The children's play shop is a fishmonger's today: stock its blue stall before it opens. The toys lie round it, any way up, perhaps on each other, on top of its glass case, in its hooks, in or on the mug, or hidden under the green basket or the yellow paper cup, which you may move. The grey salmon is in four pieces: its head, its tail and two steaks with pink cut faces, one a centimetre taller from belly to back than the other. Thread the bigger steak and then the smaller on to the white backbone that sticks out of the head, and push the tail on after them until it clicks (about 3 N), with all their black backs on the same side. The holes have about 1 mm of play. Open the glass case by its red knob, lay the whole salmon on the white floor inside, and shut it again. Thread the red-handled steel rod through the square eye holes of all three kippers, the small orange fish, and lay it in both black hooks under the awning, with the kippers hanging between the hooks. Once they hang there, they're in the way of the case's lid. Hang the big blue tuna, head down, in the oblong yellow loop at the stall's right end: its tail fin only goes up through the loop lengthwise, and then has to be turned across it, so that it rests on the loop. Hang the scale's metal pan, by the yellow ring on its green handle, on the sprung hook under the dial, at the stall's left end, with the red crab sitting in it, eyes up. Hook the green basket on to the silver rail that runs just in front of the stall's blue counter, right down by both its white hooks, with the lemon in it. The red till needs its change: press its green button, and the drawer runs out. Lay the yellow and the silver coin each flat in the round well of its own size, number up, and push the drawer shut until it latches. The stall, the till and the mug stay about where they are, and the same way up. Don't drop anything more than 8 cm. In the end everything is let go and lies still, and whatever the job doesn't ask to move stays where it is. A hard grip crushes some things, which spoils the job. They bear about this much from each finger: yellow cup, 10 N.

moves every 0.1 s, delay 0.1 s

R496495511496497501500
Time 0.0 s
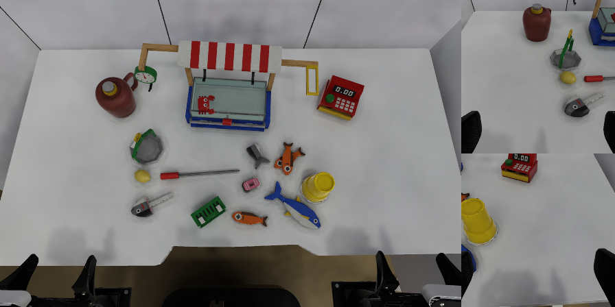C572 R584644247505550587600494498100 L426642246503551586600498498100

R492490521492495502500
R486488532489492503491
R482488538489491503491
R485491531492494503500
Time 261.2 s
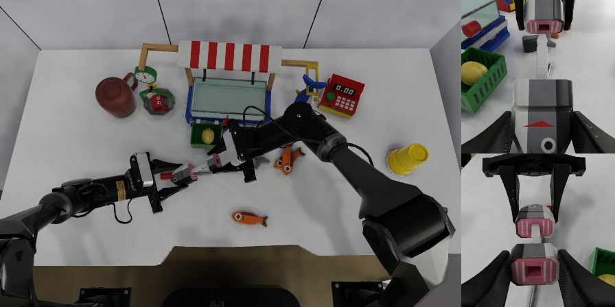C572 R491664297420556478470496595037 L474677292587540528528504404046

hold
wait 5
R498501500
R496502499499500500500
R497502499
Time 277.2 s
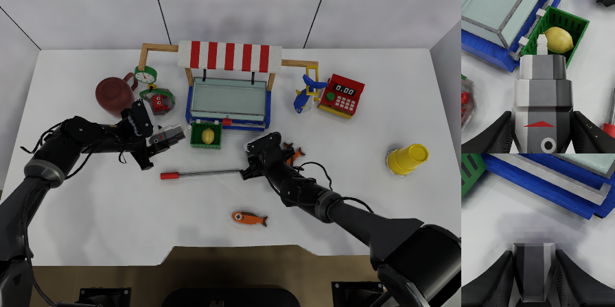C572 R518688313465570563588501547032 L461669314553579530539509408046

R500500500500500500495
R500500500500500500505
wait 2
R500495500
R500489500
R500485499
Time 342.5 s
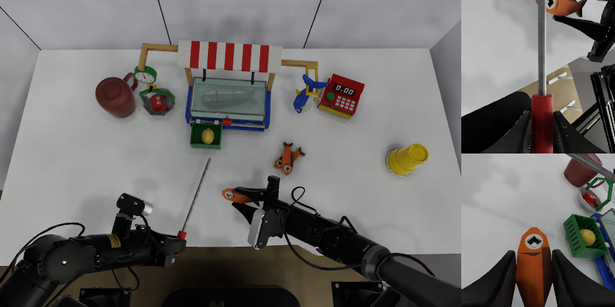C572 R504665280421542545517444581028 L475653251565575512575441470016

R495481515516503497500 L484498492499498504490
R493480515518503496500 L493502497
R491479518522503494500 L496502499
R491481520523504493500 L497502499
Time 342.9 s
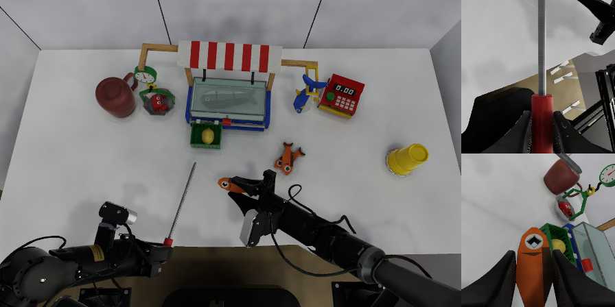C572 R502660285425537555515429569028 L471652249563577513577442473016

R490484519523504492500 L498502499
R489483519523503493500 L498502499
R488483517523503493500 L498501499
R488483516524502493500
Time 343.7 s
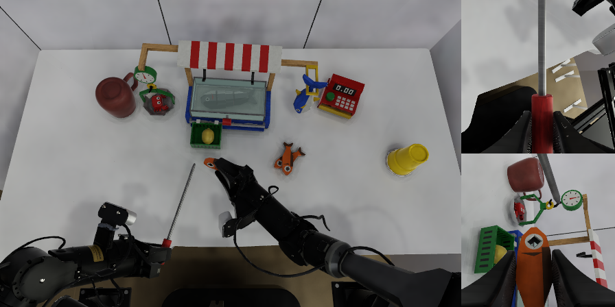C572 R494654294432521570498404526028 L471652248562578512577443472016

R490484505517501497500
R492485502514501498500
R493486501512501499500
R493486500511500499500
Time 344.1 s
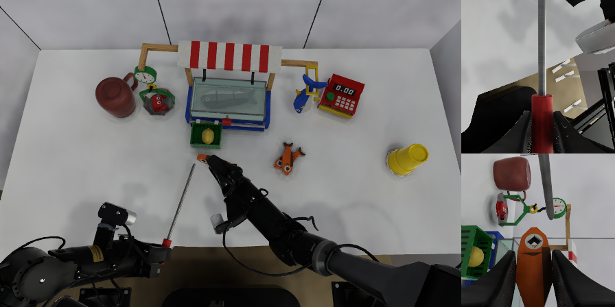C572 R492652295432514572493401512028 L471652248562578512577443472016

R493486500511500500500
R493486500511500500500
R495489500508500501500
R498490501505501501500
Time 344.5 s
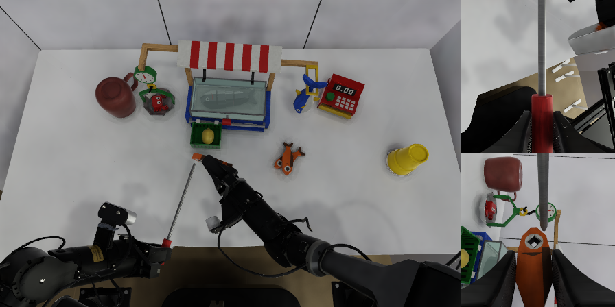C572 R489650294432508573489401501028 L471652248562578512577443472016

R500492501502501502500
R500492501502501502500
R500493501501500503500
R500493500501500503500
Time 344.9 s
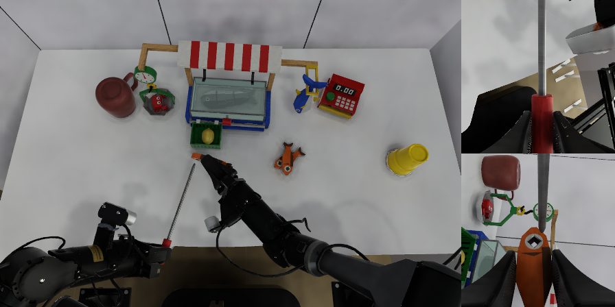C572 R489649295433507574489401500028 L471652248562578512577443472016

R499493500
R499494500
R500496500
R500498499
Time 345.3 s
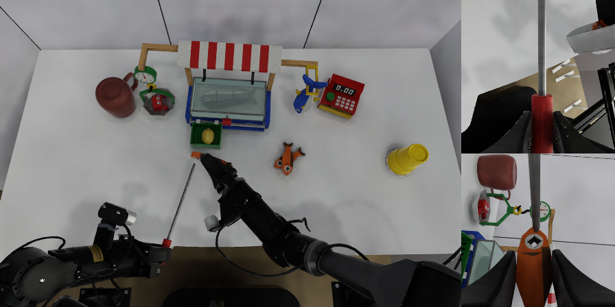C572 R489648295433506574491400499028 L471652248562578512577443472016

hold
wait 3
R498500497500499499500
R496501495499498498500
R496501495
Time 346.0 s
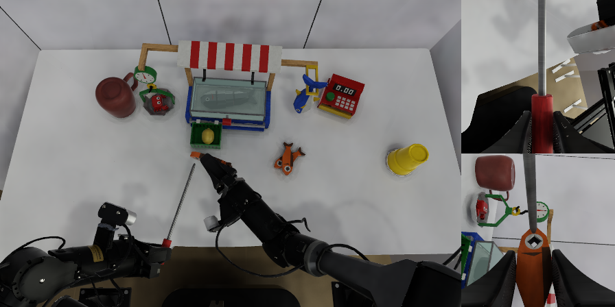C572 R489648294432505574492400499028 L471652248562578512577443472016

R498502497
R499503498
R499503499
R499503499
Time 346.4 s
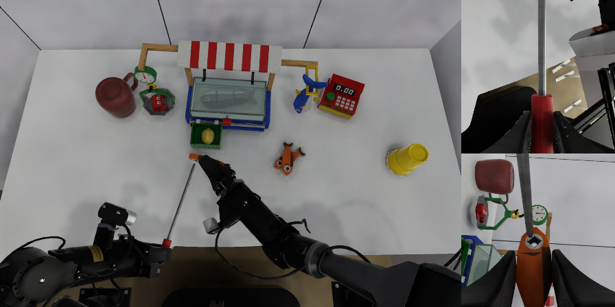C572 R488647294432505573492400499028 L471652248562578512577443472016

R500503500
R500503500
hold
hold
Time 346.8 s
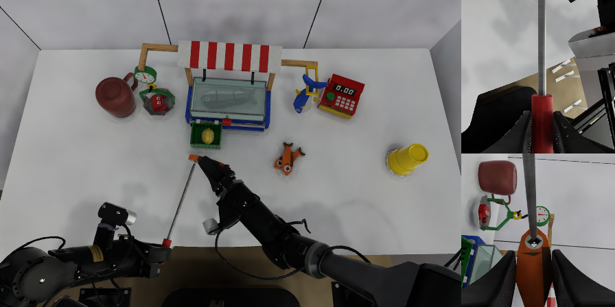C572 R488648293431507573490401500028 L471652248562578512577443472016

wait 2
R500499499
R499499497
R499499496
R499500495
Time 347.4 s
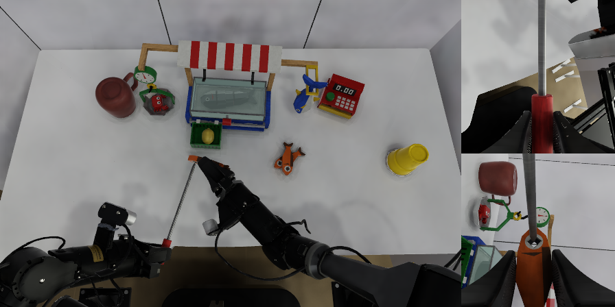C572 R487648292431507572489401499028 L471652248562578512577443472016

R500501495
R500501495
R500501495
R500501495
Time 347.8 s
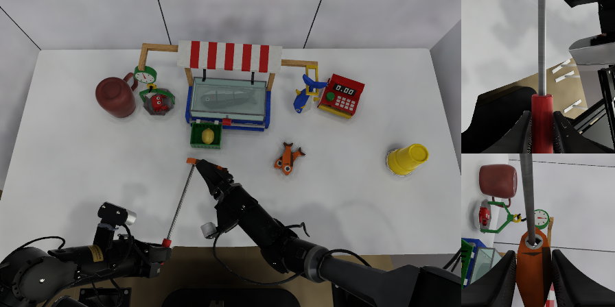C572 R487648291431507572489401499028 L471652248562578513577443473016

R501501497
R502501498
R502501498
R502501498
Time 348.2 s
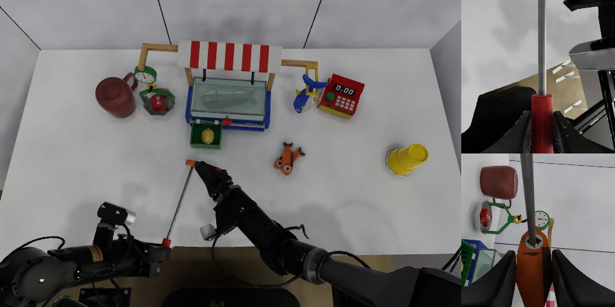C572 R486648291431507572489401500028 L471652248562578513577443473016

R502501499
R503501500
R503500501
R502500501
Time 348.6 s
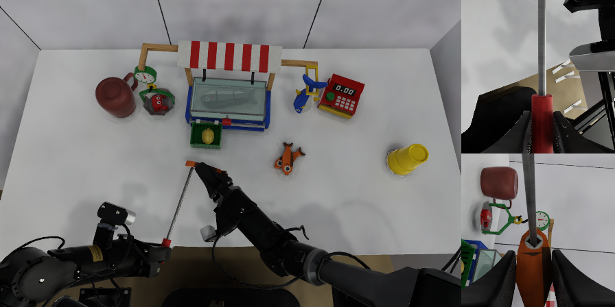C572 R487648290431507572489401499028 L471652248562578513577443473016

hold
hold
R498500494
R496501488
R496501489
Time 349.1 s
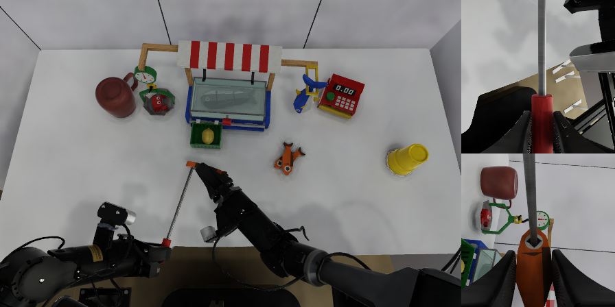C572 R486648289431507572490401500028 L471652248562578513577443472016

R496501489
R496501489
R497501490
R497501492
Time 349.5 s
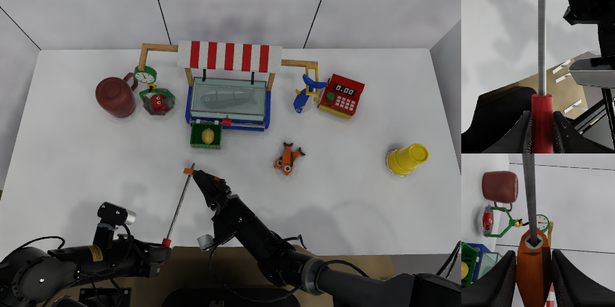C572 R485648285432507573490401500028 L471652248562578513577443472016

R498501493
R497501492
R497501491
R497501492
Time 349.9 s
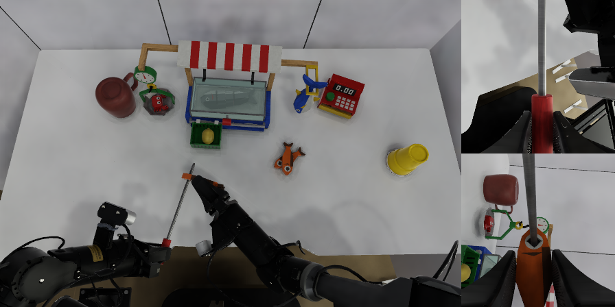C572 R485648283432507573490401500028 L471652248562578513577443472016

R498500495
R499500497
hold
hold
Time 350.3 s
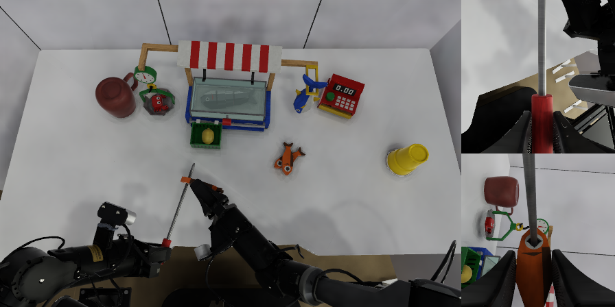C572 R484648282432507573490401500028 L471652248562578513577443472016

hold
R499500499500500500514
R499500499500500500512
R499500500500500500507
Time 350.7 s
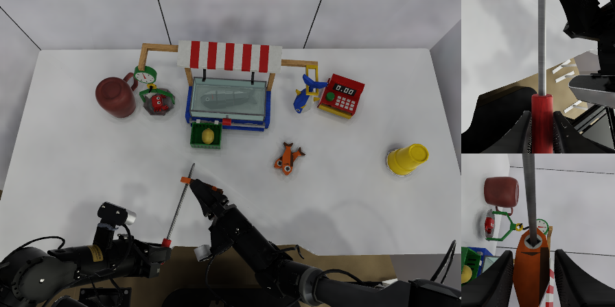C572 R484648281432507573490401499039 L471652248562578513577443472016

hold
hold
hold
R507500494
R514500488
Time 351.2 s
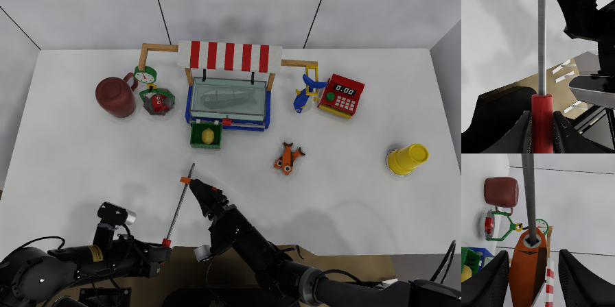C572 R485648281432507573490401499039 L471652248562578513577443473016

R519500481
R521500478
R525510490497497497500
R529520504494495493500
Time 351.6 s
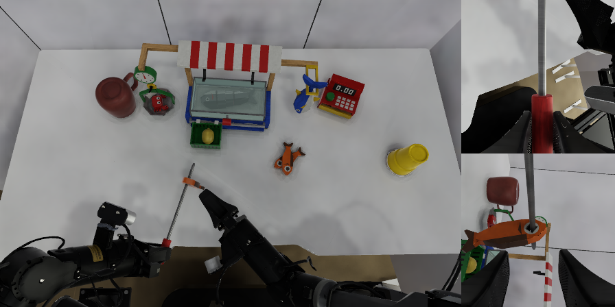C572 R491648275431507572489401499039 L471652248562578513577443473016

R521519507494495494500
R519525503491492491500
R522530501490491488500
R521530500490491488500
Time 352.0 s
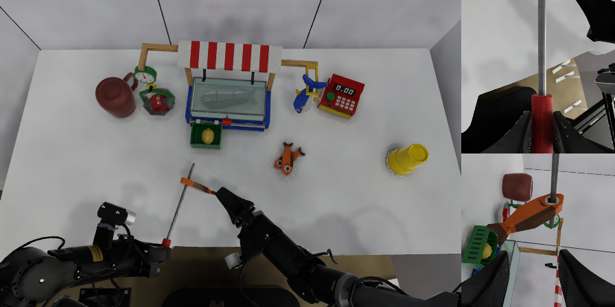C572 R500654278428517567482402505039 L471652248562578513577443473016

R522533498491491484500
R523534497491490481500
R525534498492491477505
R525534499493491475505
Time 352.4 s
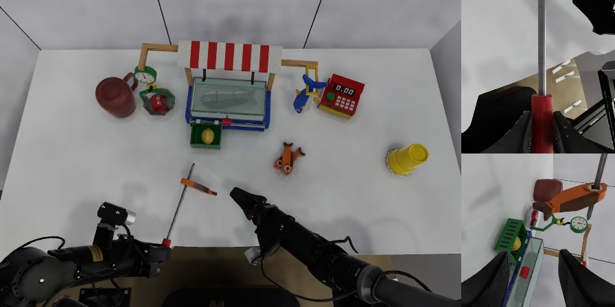C572 R507662279426535558464407510042 L471652248562578513577443473016

R523530502496492474506 L495499508504506504490
R522524507498493474500 L489498515508512507490
R520517512501495475500 L485497521512517509490
R520513515502496475500 L484499524512519511490
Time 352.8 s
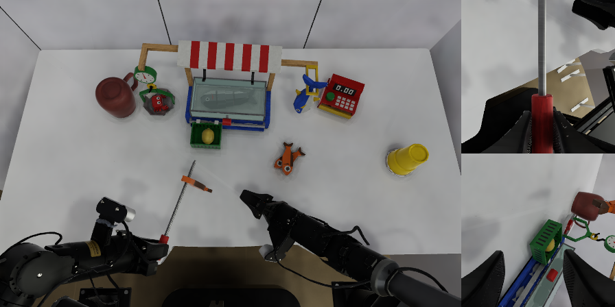C572 R514670280434555551439421507047 L468651252559580513577449461016

R521511517503497474505 L485501526513519511490
R523510519503498474505 L484501527514519511490
R524509520504500473505 L484503526513519512490
R525509521504501473500 L484504525512519512490
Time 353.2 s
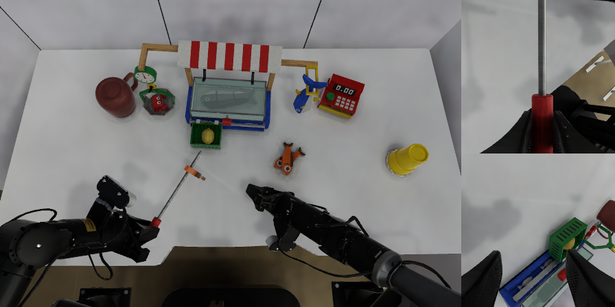C572 R519672285448568551421439500053 L463652261551585513573466440016

R526509521504503473500 L484507522511519512490
R527511521504505473500 L484508520510519512490
R528510521505507474500 L484510519509520512490
R528510521505508474500 L483511519508520512490
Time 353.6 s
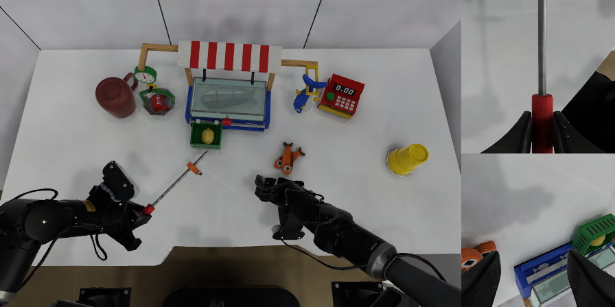C572 R526674291469576556407463499054 L457655267542590513562482423016

R527509519506509476500 L484511520508519511490
R525507517506508479500 L486511520508516510490
R523505514506508482500 L489509518508513508490
R519504512506507485500 L491507516507510507490
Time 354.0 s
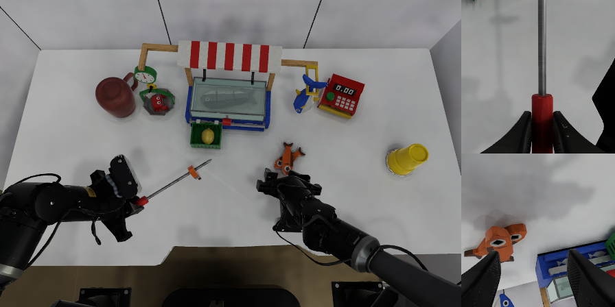C572 R533676296489577562401484503054 L453658273534593512547495412016

R516503509506506488500 L493506514506508505490
R513502508505505491500 L494505512505506504490
R512501507505505492500 L495505510504506503490
R512502506504505492500 L495505509503505503490
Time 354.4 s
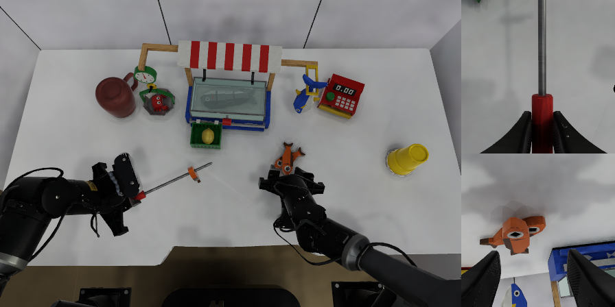C572 R535676297497575566401491506054 L451660276531594514540501408016

R513502506504505491500 L495505509503505503490
R512502506504504491500 L496504509503504503490
R510501505503503493500 L497502507503503502490
R508501504503503495500 L499501505
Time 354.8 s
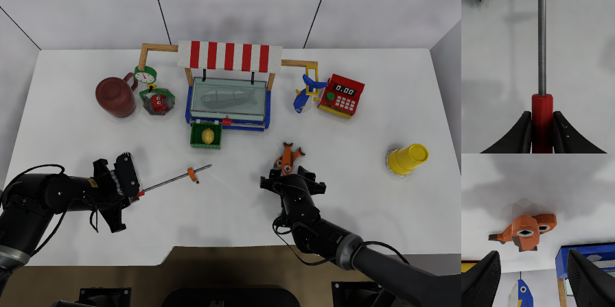C572 R537677298503573568400497509054 L449662278529595515535505406016

R506501503502502496500 L500500503
R506501503502502497500 L500500502
R506501502501502497500 L500500502
R506502502501502496500 L500500502
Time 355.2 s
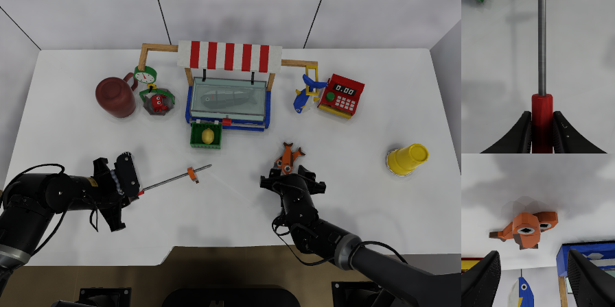C572 R538676299504572570400497509054 L449662278528595516534506406016

R506502502500502497500
R504501501
hold
hold
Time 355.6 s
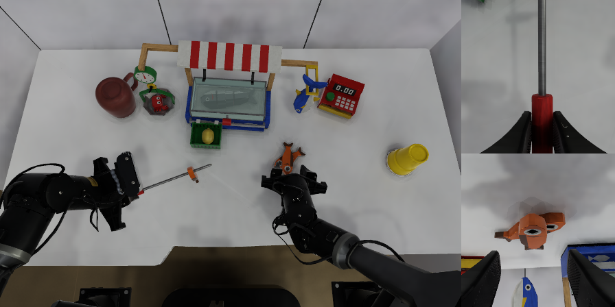C572 R539677299507571570401500511054 L449662278528595516534506406016

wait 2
R501505507
R502510513
R501510513
R498509512501499501500
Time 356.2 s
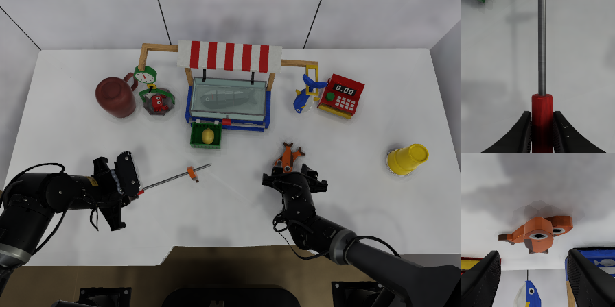C572 R541680301510571569401502512054 L449662279528595516534506406016

R497508511
R497508511
R497506510
R496505508
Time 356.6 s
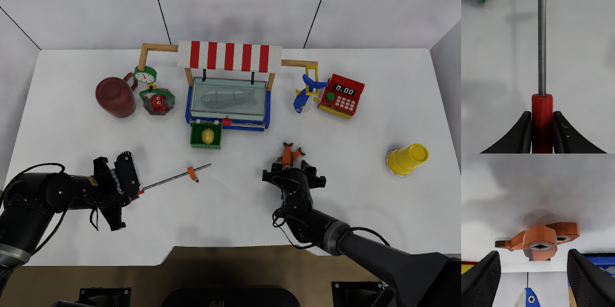C572 R541682304510571570401502512054 L449662279528595516534506406016

R497504507
R497505507
R497506507
R497504506
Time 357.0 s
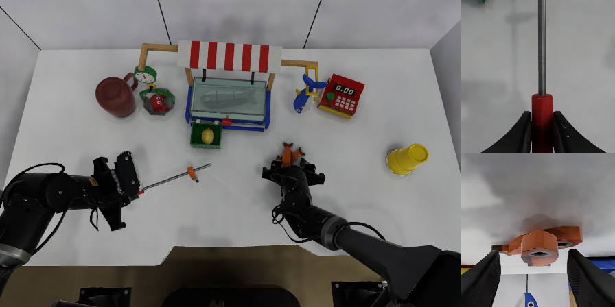C572 R541684306510571570401502512054 L449662279528595516534506406016

R497502504
R497502501
R497502501
R497502501
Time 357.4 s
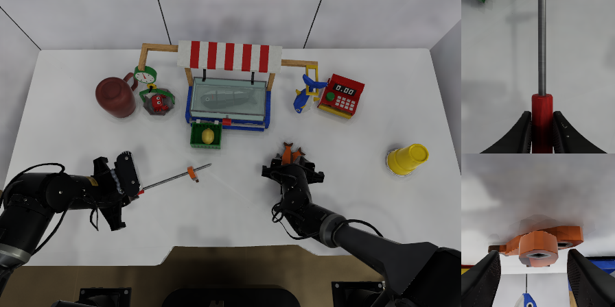C572 R541684307509570571401501512054 L449662279528595516534506406016

R498502500499499501495
R498502499499499501495
R499502499500500500490
R500502499500500500490
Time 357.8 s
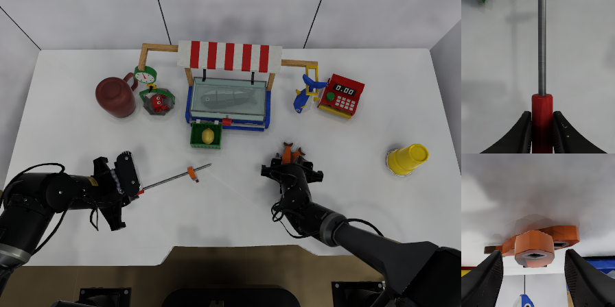C572 R540684307508571570401500511046 L449662279528595516534506406016

R501501499500500500490
R501501499499500499490
R502501499499500499490
R501501499499500500490
